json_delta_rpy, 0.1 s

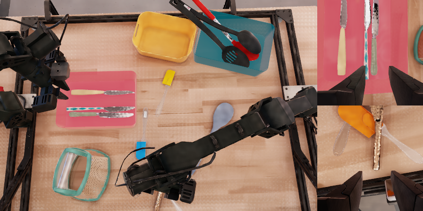R -254 17 83, -36 12 -92, -28 -96 -1, 29. L 41 280 150, -17 -36 -92, -98 1 18, 24. Camera -237 16 936, 28 -1 -96, -4 -100 0

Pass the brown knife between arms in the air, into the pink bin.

{"right": {"position": {"x": -1.4, "y": 1.1, "z": -3.6}, "grip": 0.38}, "left": {"grip": 0.31}}
